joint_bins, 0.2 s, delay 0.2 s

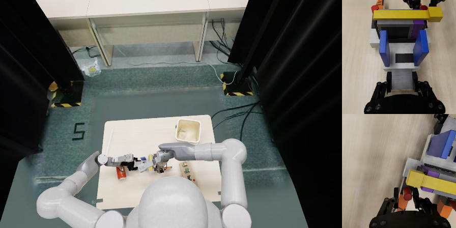R joints 80 11 -109 -91 45 48 34, 307 80 59, -8 24 -97, 96 28 -1, 26. L joints -72 61 120 -79 -49 -23 -46, 351 213 27, 2 -77 -64, -100 -2 1, 36. Camera 48 -8 1299, 46 -1 -89, -6 -100 -2

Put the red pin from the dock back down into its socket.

135 136 136 115 134 137 129 96 128 128 128 128 128 128 128 0
